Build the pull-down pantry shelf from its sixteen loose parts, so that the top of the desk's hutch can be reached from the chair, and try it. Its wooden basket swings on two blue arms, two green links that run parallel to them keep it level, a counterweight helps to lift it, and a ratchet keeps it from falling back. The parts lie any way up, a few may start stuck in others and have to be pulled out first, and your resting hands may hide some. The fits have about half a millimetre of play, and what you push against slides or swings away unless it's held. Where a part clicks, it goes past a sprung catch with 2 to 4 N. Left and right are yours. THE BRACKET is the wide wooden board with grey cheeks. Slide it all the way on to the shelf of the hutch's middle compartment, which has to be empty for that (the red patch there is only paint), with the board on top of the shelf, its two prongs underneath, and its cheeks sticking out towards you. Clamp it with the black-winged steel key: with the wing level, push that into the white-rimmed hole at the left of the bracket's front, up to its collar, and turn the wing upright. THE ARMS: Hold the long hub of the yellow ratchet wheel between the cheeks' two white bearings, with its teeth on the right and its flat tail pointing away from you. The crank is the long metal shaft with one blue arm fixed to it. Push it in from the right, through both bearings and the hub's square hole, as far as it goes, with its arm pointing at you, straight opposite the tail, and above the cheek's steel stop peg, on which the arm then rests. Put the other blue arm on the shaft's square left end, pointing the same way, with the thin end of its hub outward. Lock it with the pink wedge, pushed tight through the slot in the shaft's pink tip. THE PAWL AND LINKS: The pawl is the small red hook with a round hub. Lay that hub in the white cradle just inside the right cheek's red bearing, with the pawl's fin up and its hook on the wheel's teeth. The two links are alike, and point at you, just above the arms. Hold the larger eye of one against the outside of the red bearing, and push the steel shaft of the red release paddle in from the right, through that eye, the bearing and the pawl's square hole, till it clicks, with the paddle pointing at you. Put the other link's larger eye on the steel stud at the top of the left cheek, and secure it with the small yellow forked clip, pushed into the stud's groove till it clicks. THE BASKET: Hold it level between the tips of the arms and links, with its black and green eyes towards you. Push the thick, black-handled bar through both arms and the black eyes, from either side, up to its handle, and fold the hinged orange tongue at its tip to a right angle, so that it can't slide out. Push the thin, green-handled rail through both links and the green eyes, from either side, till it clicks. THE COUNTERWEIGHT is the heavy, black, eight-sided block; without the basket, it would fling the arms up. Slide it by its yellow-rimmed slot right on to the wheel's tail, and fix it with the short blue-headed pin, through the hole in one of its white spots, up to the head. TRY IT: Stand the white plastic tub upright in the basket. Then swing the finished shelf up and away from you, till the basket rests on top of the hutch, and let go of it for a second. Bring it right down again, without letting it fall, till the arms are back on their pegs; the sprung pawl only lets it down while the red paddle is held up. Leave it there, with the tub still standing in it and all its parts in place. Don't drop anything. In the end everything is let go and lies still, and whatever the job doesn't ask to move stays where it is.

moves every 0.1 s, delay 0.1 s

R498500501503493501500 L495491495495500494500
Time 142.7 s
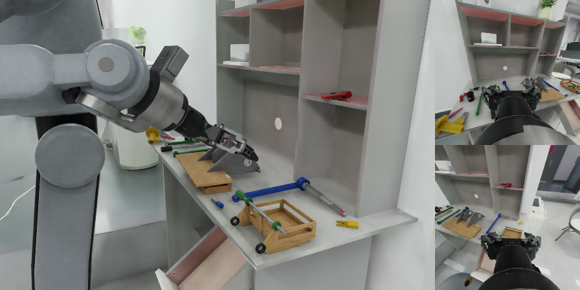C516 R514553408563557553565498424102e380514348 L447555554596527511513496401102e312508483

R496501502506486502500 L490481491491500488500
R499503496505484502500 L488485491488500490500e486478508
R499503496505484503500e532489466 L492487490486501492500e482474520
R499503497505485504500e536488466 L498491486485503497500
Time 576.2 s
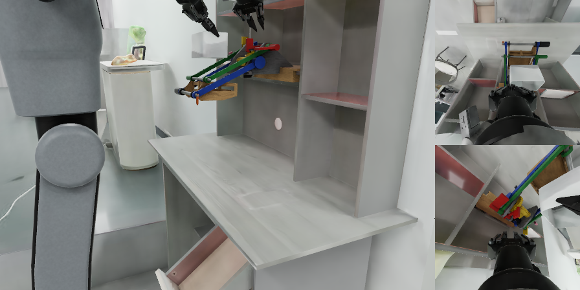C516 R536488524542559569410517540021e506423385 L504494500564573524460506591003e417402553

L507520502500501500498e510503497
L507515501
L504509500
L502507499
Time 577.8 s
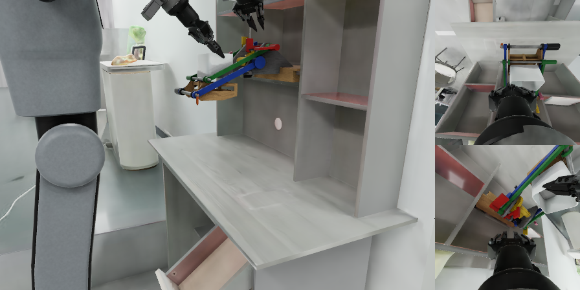C516 R536488524542559569410517540021e506422386 L508508501565573523461506592003e426406552

L501498499
L501498499
L501498499
L501498499
L501498499
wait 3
L501502501500500501498
L501504501500500502498
L502505502500499503498
L502507503501499504498
L502506502
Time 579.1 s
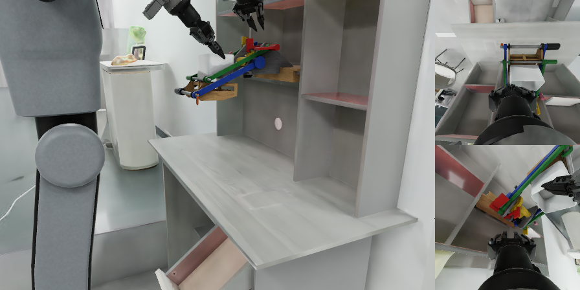C516 R536488524542559569410517540021e506422386 L508509501562575523461504592003e427407552

L500505501
L499506501
L499508500
L499509500
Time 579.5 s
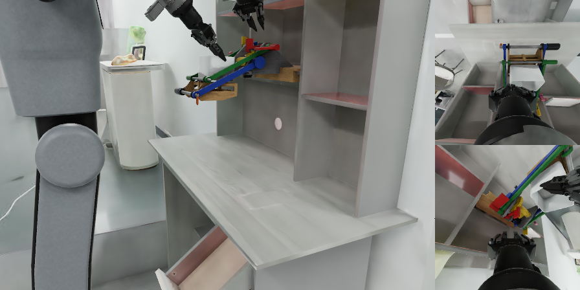C516 R536488524542559569410517540021e506422386 L508511501561575524460503592003e429407551

L499509499
L499509500
L499508500
L498508500
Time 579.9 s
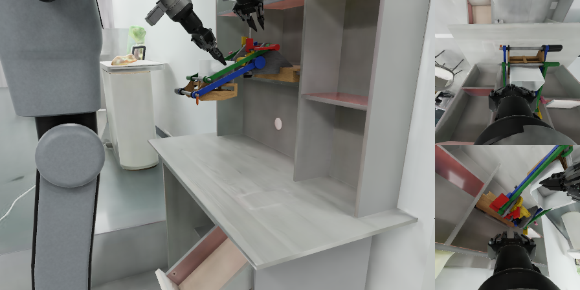C516 R536488524542559569410517540021e506422386 L508514501561575524460503592003e431408551

L499508499
L499508499e506508503
L499508499e507509504
L498509499
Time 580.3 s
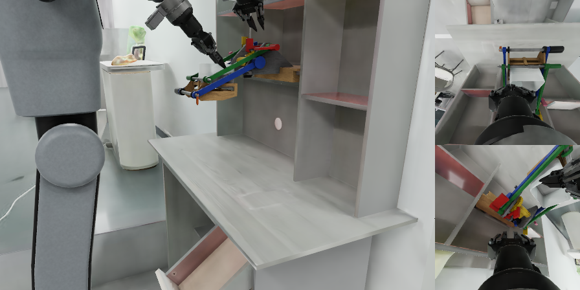C516 R536488524542559569410517540021e506422386 L508516501561575524460503592003e432410551

L498507500
L498508500
L499508499
L499508499
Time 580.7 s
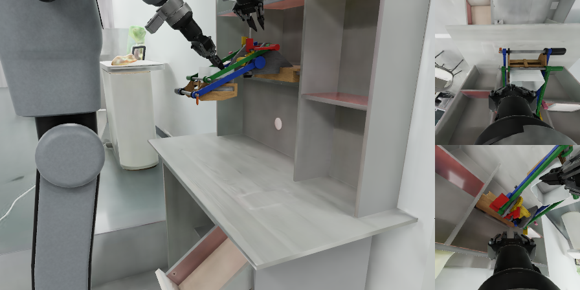C516 R536488524542559569410517540021e506422386 L508519501561575524460503592003e435412551

L499508500e506509504
L499509500e506510504
L498508500
L498504500
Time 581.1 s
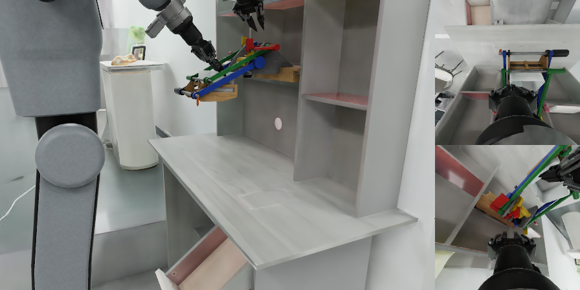C516 R536488524542559569410517540021e506422386 L508521501561575524460504592003e437414551

L498503500
L498503500
L498503500
L498503500
L498502500
L499502500
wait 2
L499501500500500500514
L499501500500500500509
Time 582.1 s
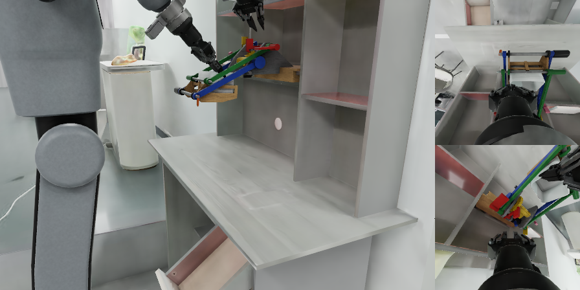C516 R536488524542559569410517540021e506422386 L508522501561575524460503592005e437415551

L500500500500500500506
L501499500
L501499500
L502498500
L502498500
L502498500
L502498500
L502498500
L501499500
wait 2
R494497493505499506479 L493489497
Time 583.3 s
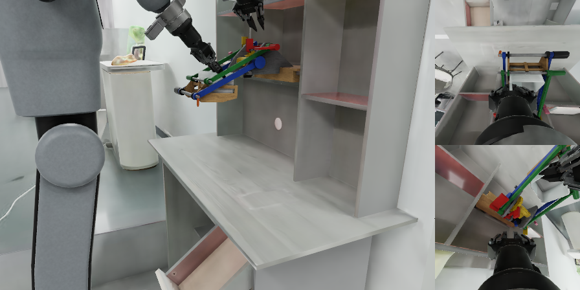C516 R536488524542559569410517540021e506423383 L508523501561576524460503592011e436414551

R489495486510498512479 L486480493
R491496481513498514489 L487476489500503498500
R491499481513498514500 L490478489501506498500
R493500480512498515500 L499482486503510497512
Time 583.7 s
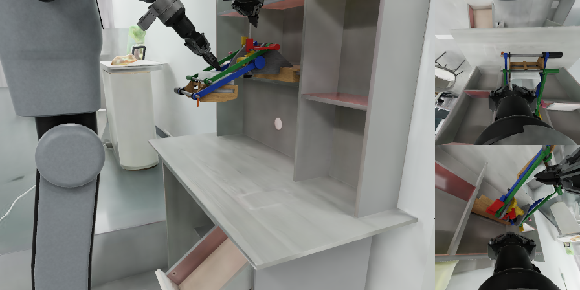C516 R532486518528553580408493537000e505430370 L503514497563575522464504593011e432411552

R495499480512498515500 L508484482503514496512
R499500479513498514500e494535463 L509487480504517496508
R500501479513498514500e492536465 L508488481505518496500
R502504478512499515500 L504491481506518497500
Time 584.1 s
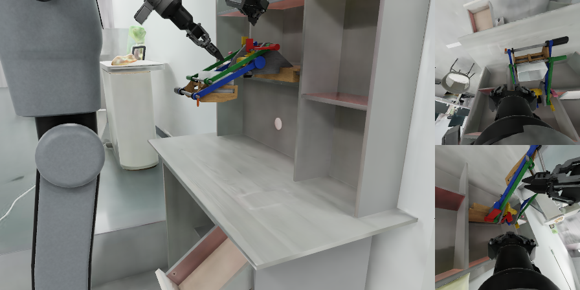C516 R530486511516544589410471531000e503440357 L507509489570570511484500599022e429408552

R503504478512499514500 L503492482506517498500
R506507477512499514500 L500494483506517499500
R509511476512499515500 L498495484506517499500e492503509
R510515476512499515500 L494498485507516500500e493504509
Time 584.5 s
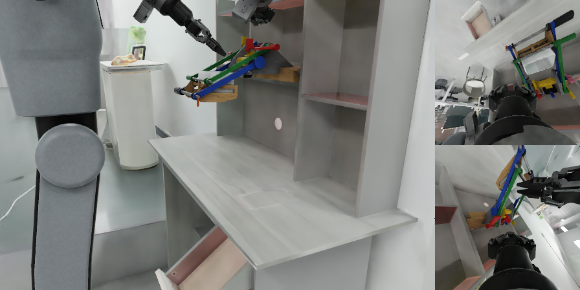C516 R530487502503526596419445518000e498452345 L508505480574567497513490599022e424407554

R511518476512499515500 L491501485507516501500
R511527480511499515500 L488502488508517501500
R511534484511499514500e501527499 L487503492509516502500
R508540494509499512500e508528507 L485507495510515503500
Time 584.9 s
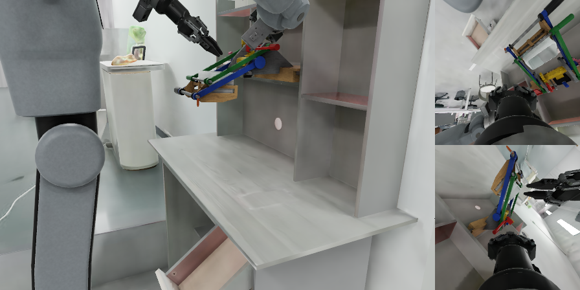C516 R532495495496508600432427503000e497460343 L503506474570570487537479590022e421407557

R507540503507500511500 L484507498510514503500
R503524505504500506500 L489505500506508502500e494504507
R502517512500500502500 L489506503506508503500e494505508
R500510520501499502500 L483511505510512505500
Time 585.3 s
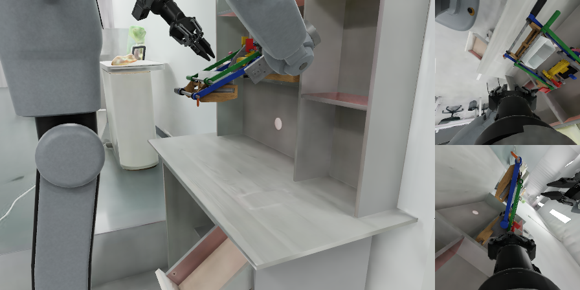C516 R534505496495501600439421498000e500467346 L499508473565574485551472581022e417407558

R500506514 L480513510512513506500
R501503504 L479513513512512506500
R502500499 L479514519513510507500
L479515523514510508500
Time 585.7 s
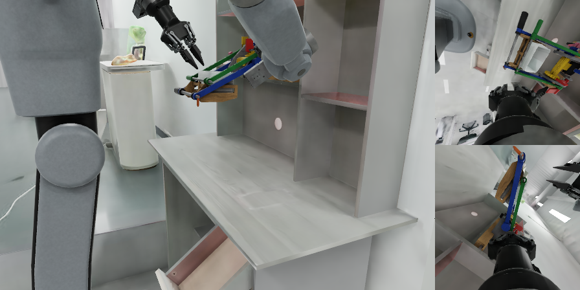C516 R533507501494500600440420496000e503469350 L490514477555582487568465565022e413406560

L481513526514508508500e486483489
L482512528513506507500e486479484
L490507521509504504500
L489508519508502505500
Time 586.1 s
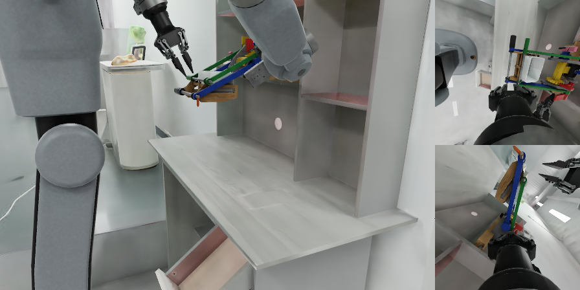C516 R534507500494500600440420496000e503469350 L482520488544590498579462549022e408401556

L489508521509502505500e493484484
L492506520508502504500e492480479
L495503516506502502500
L499506511504501502500
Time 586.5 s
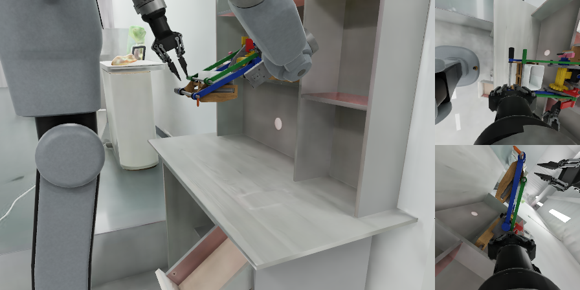C516 R534507500494500600440420496000e503469350 L478523496539592507583462542022e407396550

L499509508503500502500e502486479
L500509507e501482473
L501505508502500500500
L500505506502501501500
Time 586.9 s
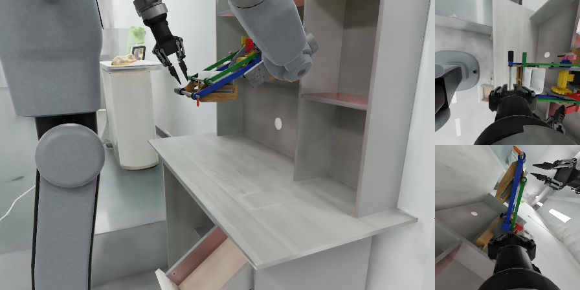C516 R534507500494500600440420496000e503469350 L477526498537592509583462540022e408392544

L500505504e501487476
L500505505502500501500e500483469
L502503507503500500500
L501503504
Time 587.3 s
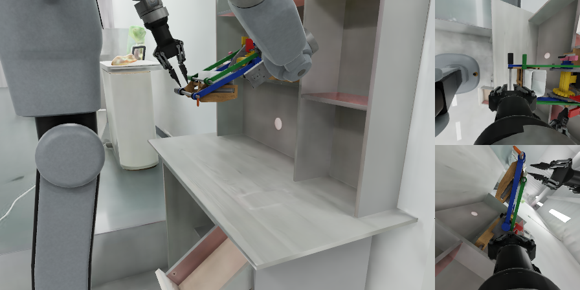C516 R534507500494500600440420496000e503469350 L477529500536593511584463538022e408388537

L501501502e500495489
Le499494488
hold
hold
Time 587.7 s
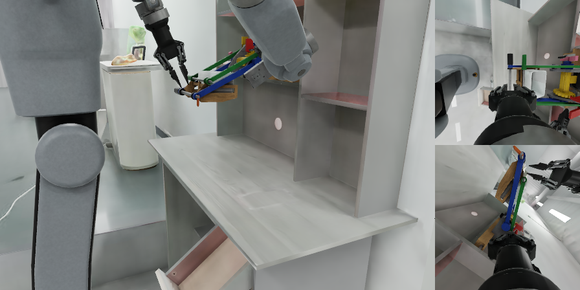C516 R534507500494500600440420496000e503469350 L477529501536593511584462538022e409387534

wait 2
L503508502
L505515503
L504513503
L504509502
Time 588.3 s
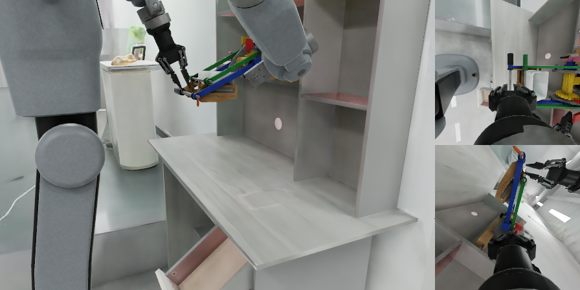C516 R534507500494500600440420496000e503469350 L478533501536593511584463538022e413388534

L505509501500500501500
L504509501
L503505501
L502505501
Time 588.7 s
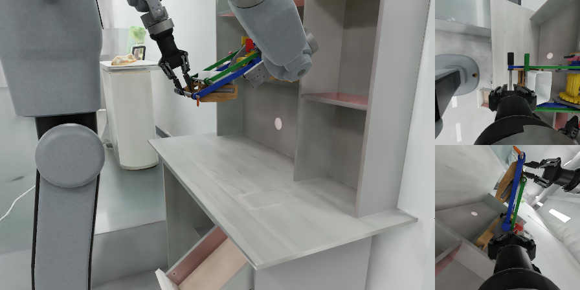C516 R534507500494500600440420496000e503469350 L480536502535593511585464539022e417390534

L503506501
L503507501e509508507
L504507501e509508509
L503504500
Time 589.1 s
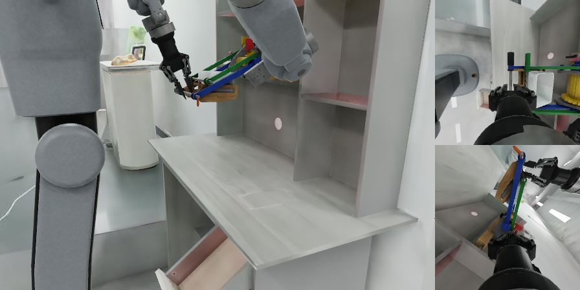C516 R534507500494500600440420496000e503469350 L480538502535593512585463538022e420391535

L502501500500500499478
L501500500500500499478
L499501499499500500488
L500500500500500500492
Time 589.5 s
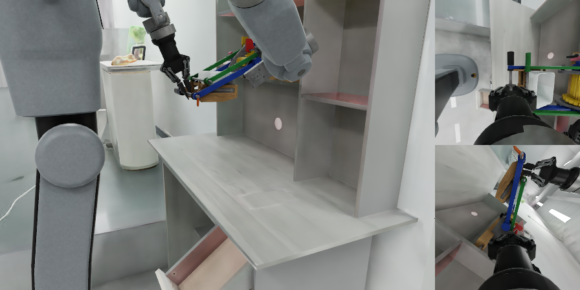C516 R534507500494500600440420496000e503469350 L481539502536593511584463539010e421392536

L500500500500500500492
L500500500500500500492
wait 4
L496489498
L492479496
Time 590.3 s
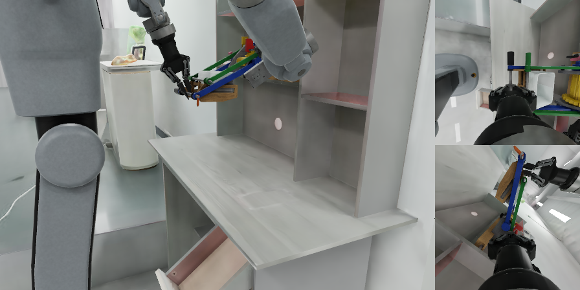C516 R534507500494500600440420496000e503469350 L481538502535593511584463539010e419392536

L491470496
L492466496
L494461497e450482487
L496458497e447483483
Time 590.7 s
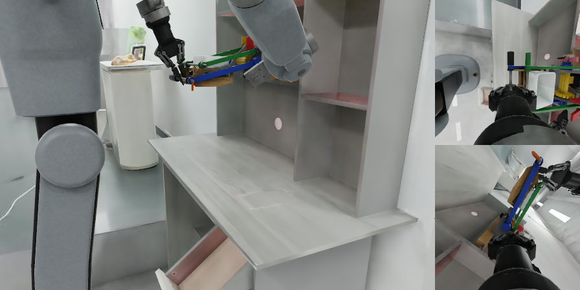C516 R534507500494500600440420496000e503469350 L477524501535593511585464539010e402386536

L500456500
L502456500
L506457501e461495486
L509457502e466494480
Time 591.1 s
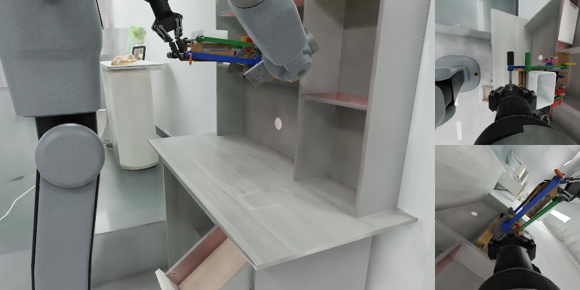C516 R534507500494500600440420496000e503469350 L477508501535593512585463539010e386383533

L513458505
L516459505
L519459507e488495481
L523459508e492493474
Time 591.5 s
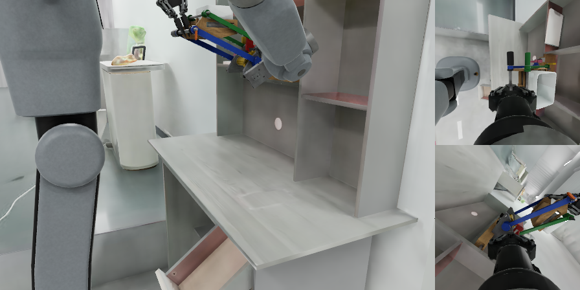C516 R534507500494500600440420496000e503469350 L482490503534593511585464539010e377382527

L527461510
L529463511
L532465512
L534467513e518497492
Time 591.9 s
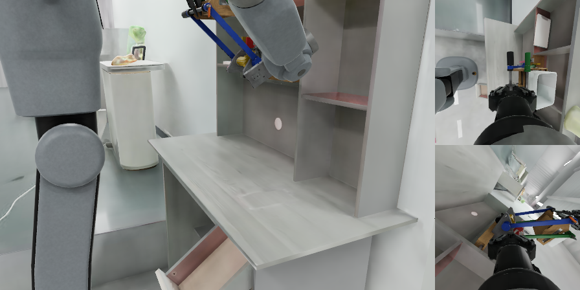C516 R534507500494500600440420496000e503469350 L491478507534593511585464538010e378380521

L536471515e522497494
L538473516
L537479516
L535483515
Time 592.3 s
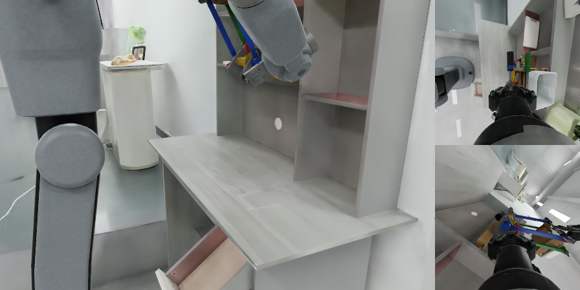C516 R534507500494500600440420496000e503469350 L506466514535593511585463538010e388379520

L525489511e522504509
L526491511e523505512
L530492512
L526493511
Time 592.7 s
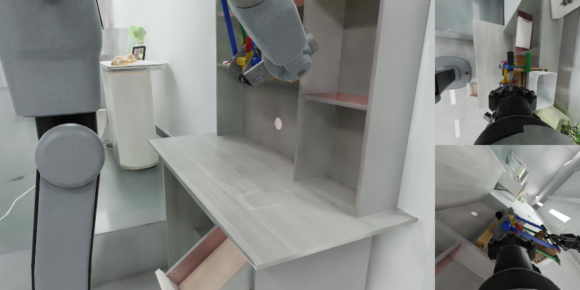C516 R534507500494500600440420496000e503469350 L517462519535593511585463539010e398381523

L526496511
L527498512e526509511
L526498512e525510514
L514499505
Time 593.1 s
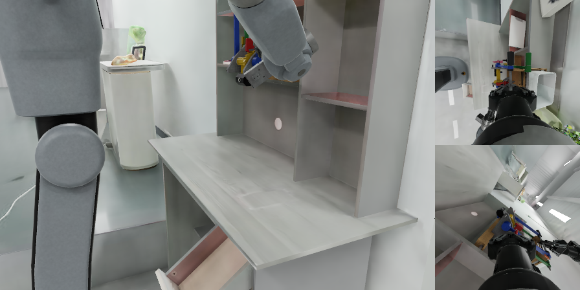C516 R534507500494500600440420496000e503469350 L526461523536593512585463538010e406383525

L512500503
L513501504
L513501505
L510501505e511507510
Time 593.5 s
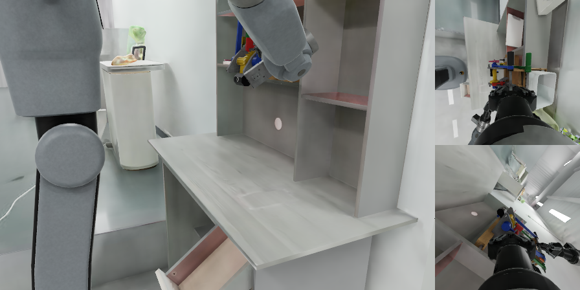C516 R534507500494500600440420496000e503469350 L531461525536593511584463539010e412385527

L508501504e509507511
L508501502
L507501502
L507501502
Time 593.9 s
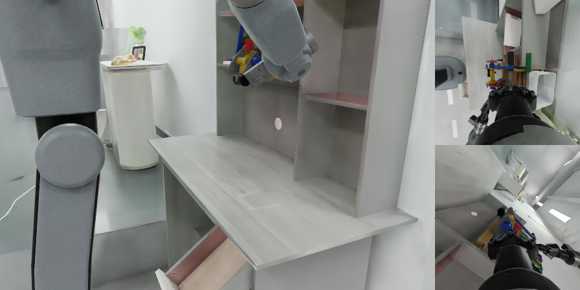C516 R534507500494500600440420496000e503469350 L535462527536593511584463539010e415387529

L507501502
L504500501e505504505
Le502503505
hold
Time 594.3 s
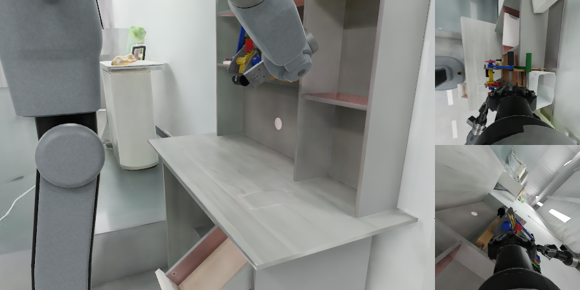C516 R534507500494500600440420496000e503469350 L536462528535593511584463539010e417388530

hold
hold
L503501501
L506501502
L507502503
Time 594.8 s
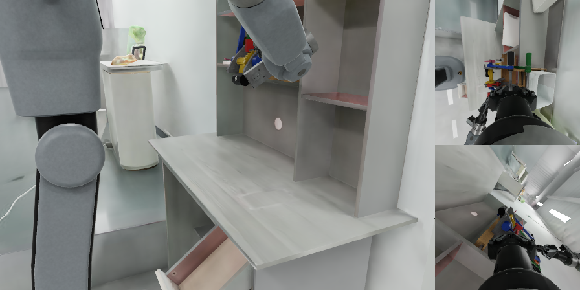C516 R534507500494500600440420496000e503469350 L537462528536593511584463539010e417389531

L505501502
L505501502
L506502502e507506506
L507502503e508507507
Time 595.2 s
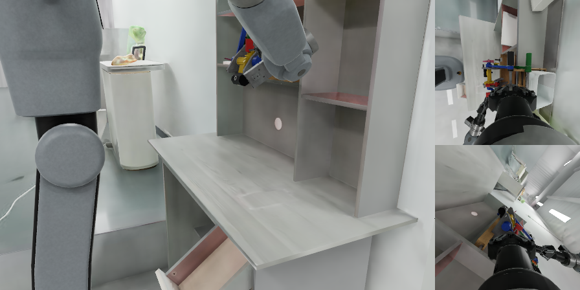C516 R534507500494500600440420496000e503469350 L539463529536593511584463539010e420390531

L506501502
L506501502
L506502503
L507502504
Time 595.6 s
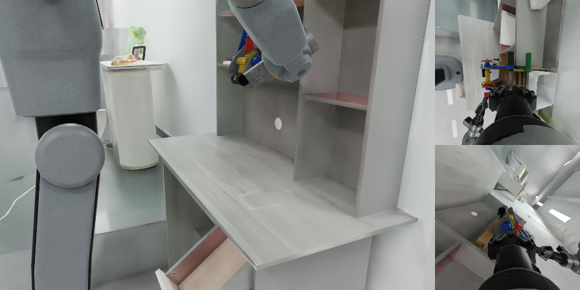C516 R534507500494500600440420496000e503469350 L542464529535593511584463539010e422391532

L506501503
L503501502
L502501502
L502501502
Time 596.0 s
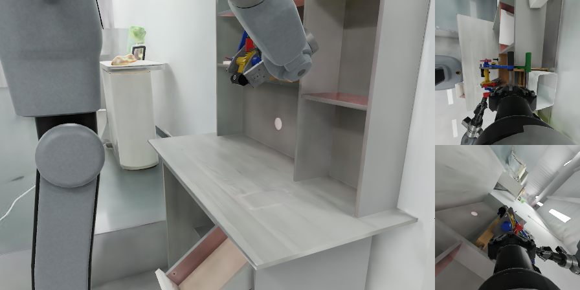C516 R534507500494500600440420496000e503469350 L543464530535593511585463539010e423392532

L502501502
L500500500
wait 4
L500500500500500500517
L500500500500500500517
L500500500500500500514
hold
hold
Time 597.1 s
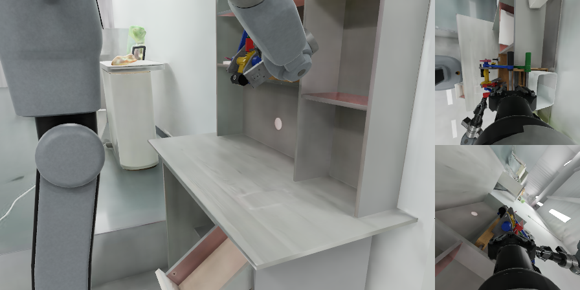C516 R534507500494500600440420496000e503469350 L543464530536593511584463539025e423392532

hold
hold
hold
hold
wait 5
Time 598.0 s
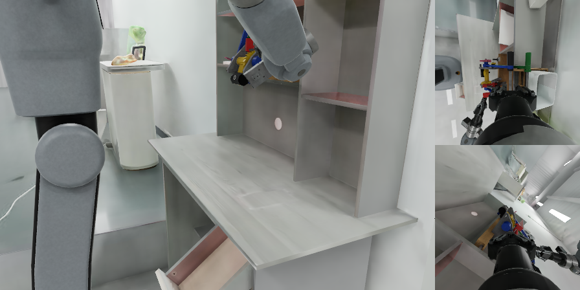C516 R534507500494500600440420496000e503469350 L543464530536593511584463539026e423392532

hold
hold
hold
hold
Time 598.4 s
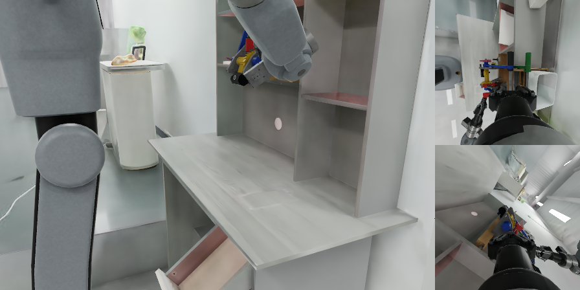C516 R534507500494500600440420496000e503469350 L543464530536593511584463539026e423392532

hold
hold
hold
hold
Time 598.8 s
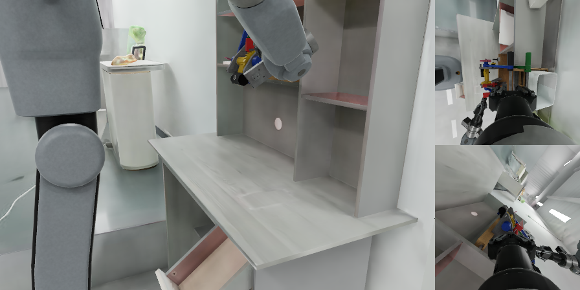C516 R534507500494500600440420496000e503469350 L543464530536593511584463539026e423392532

R500497500 L500500500500500500475
R500494500499501500500 L500500500500500500475
R499491499 L500500500500500500485
R498489499 L500500500500500500492
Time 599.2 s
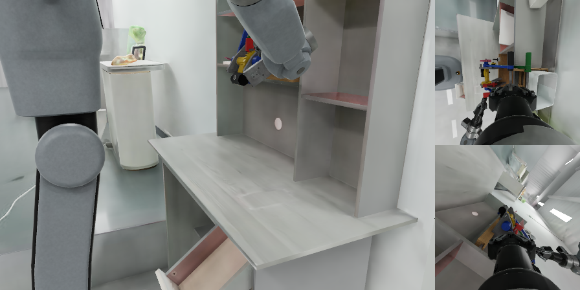C516 R534506500495501600440420498000e502468349 L543464530535593511584463539010e423392532

R499491500 L500500500500500500492
R499492500 L500500500500500500492
R499493500 Le501503505
R500493500 Le501503506
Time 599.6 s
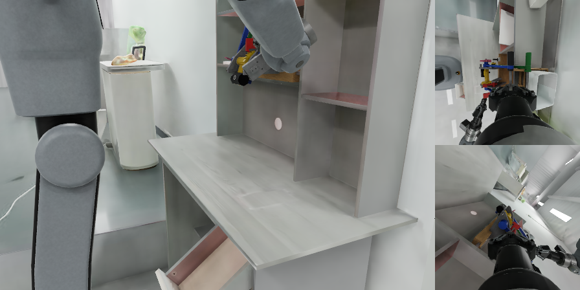C516 R533503500495501600440420498000e501467348 L543464530535593511585463539010e423392533

R500492501
R500492501
R500493501
R500495500
